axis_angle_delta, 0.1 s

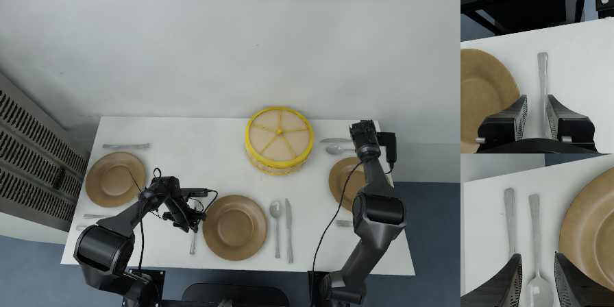R 459 -456 123, 25 -43 -87, -95 5 -30, 25. L 177 150 57, -37 -22 -90, 6 96 -26, 25. Camera 12 -1 990, 43 2 -90, 1 -100 -2

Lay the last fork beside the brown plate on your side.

right position: 0.0 0.0 0.0; rotation: 0.68 -0.12 -0.72 0.1; gripper: 2.5
left position: -0.4 1.3 2.9; rotation: -0.08 -0.99 -0.07 7.6; gripper: 2.5
